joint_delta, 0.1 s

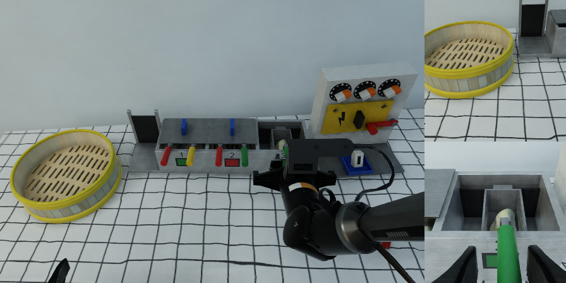R joints 42 112 -49 60 -51 -28, 420 -112 94, 94 -5 -34, -5 -100 0, 33. L joints 2 -1 0 -6 19 6, 178 292 164, 96 -2 -27, -3 -100 -2, 100. Camera 5 20 564, 71 3 -70, -1 -100 -5

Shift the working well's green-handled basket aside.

R498500500496498505499
